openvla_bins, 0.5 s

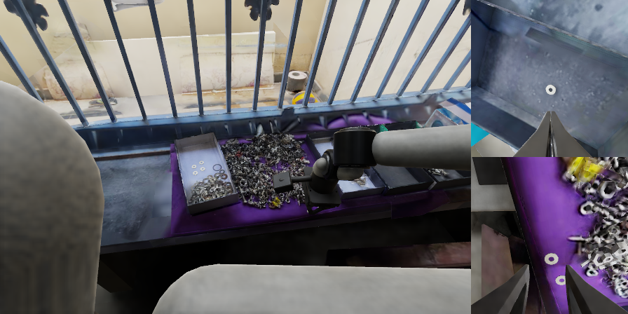R 193 123 591, -2 69 72, 3 -72 69, 32. L -477 75 561, -13 41 90, 81 57 -14, 0. Base. Camera 549, 1 -69 -72

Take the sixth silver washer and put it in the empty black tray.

132 138 136 127 129 127 92 127 153 149 125 128 129 0 128 128 128
